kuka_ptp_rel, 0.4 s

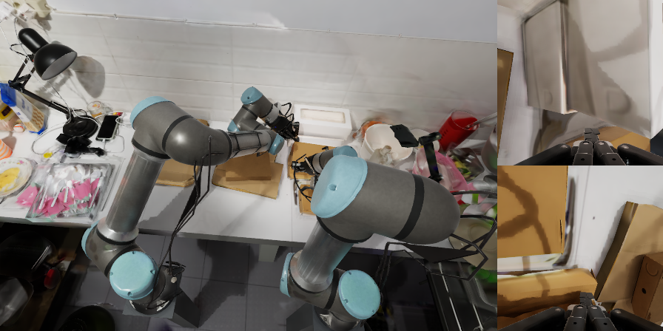R joints 75 -83 140 -166 -64 -12, 488 -175 75, 39 35 -85, -10 94 34, 0. L joints 54 -46 83 -156 -125 139, 636 -175 93, -3 -70 -72, -4 -72 70, 1. Camera -165 -1 1015, 57 2 -82, 7 -100 2

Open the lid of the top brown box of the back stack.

R: PTP_REL {A1 -0.34, A2 -1.59, A3 1.73, A4 -0.04, A5 0.11, A6 -0.35}
L: PTP_REL {A1 -0.50, A2 -1.11, A3 2.17, A4 -1.39, A5 0.22, A6 -0.54}
L: GRIP(0.0)
